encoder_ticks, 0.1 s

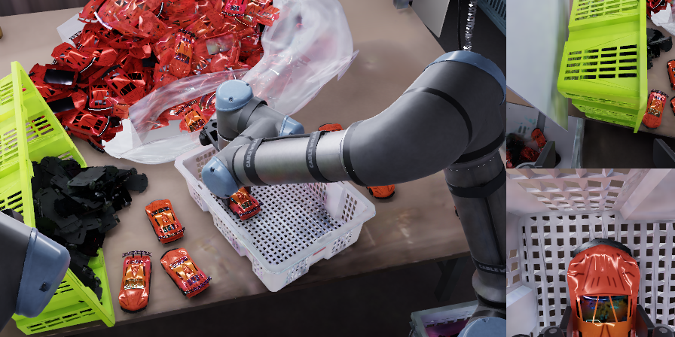R joints -63 -121 -96 -53 90 17, 622 -134 28, 0 0 -100, 17 -99 0, 58. L joints -44 -52 -111 -85 70 41, 373 363 425, 49 0 -87, 1 -100 0, 87. Camera -219 214 1095, 62 -29 -73, -42 -91 0
1336,670,954,1446,3073,2241,58,1547,1451,788,1080,2840,2518,87

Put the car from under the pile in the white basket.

1336,670,954,1446,3073,2241,71,1547,1451,788,1080,2840,2518,87
